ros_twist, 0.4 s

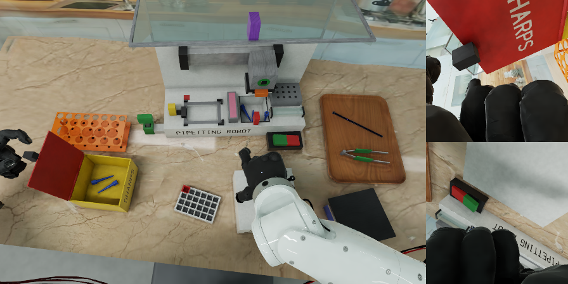R 378 -86 111, 3 2 -100, -100 4 -3, 86, tips -64 -88 184, -50 -208 204, -24 -119 108, -11 -113 98, 0 -120 88. L 352 434 211, -1 -94 34, 98 -8 -20, 39, tips -49 128 201, -38 170 196, -32 128 106, -16 126 95, -5 130 83. Camera 164 13 777, 41 3 -91, 9 -100 1

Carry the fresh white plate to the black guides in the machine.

right_twist: {linear: {x: -0.049, y: 0.104, z: -0.023}, angular: {x: 0.14, y: 0.00, z: -0.06}}
right_gripper: {position: 0.091}
right_thumb: {thumb_x: -0.005, thumb_y: 0.003, thumb_z: -0.002}
right_index: {index_x: -0.007, index_y: -0.006, index_z: -0.003}
right_middle: {middle_x: 0.000, middle_y: 0.000, middle_z: 0.000}
right_ring: {ring_x: 0.000, ring_y: 0.000, ring_z: 0.000}
right_little: {little_x: 0.000, little_y: 0.000, little_z: 0.000}
left_twist: {linear: {x: 0.000, y: 0.000, z: 0.000}, angular: {x: 0.00, y: 0.00, z: 0.00}}
left_gripper: {position: 0.041}
left_thumb: {thumb_x: 0.000, thumb_y: 0.000, thumb_z: 0.000}
left_index: {index_x: 0.000, index_y: 0.000, index_z: 0.000}
left_middle: {middle_x: 0.000, middle_y: 0.000, middle_z: 0.000}
left_ring: {ring_x: 0.000, ring_y: 0.000, ring_z: 0.000}
left_little: {little_x: 0.000, little_y: 0.000, little_z: 0.000}
